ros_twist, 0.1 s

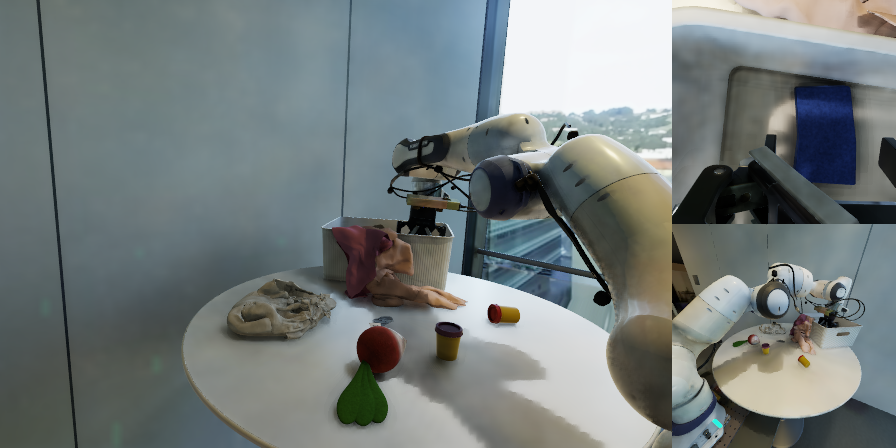R 632 -388 84, -3 14 -99, 74 67 7, 73. Camera 32 486 331, 73 -66 -15, -67 -74 4

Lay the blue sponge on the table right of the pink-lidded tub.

twist: {linear: {x: -0.004, y: 0.001, z: -0.006}, angular: {x: 0.00, y: 0.00, z: 0.00}}
gripper: {position: 0.072}
